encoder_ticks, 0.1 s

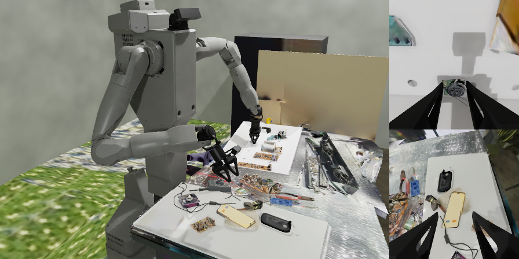R joints 1 -35 27 120 -71 -44 -58, 501 -179 203, 65 0 -76, 0 -100 0, 69. L joints -37 89 -24 -87 106 29 -7, 229 661 22, 0 1 -100, 27 -96 -1, 46. Torso joints -229. Base. Head 0 68. Camera 1090 -1343 888, -52 78 -34, 83 56 0
2063,1648,2356,3413,1240,1544,1388,69,1633,3061,1779,1058,3250,2379,1974,46,-229,0,0,2048,2048,2818

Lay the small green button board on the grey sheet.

2063,1648,2356,3413,1240,1544,1388,69,1617,3119,1758,1029,3303,2344,1984,1,-229,0,0,2048,2048,2817
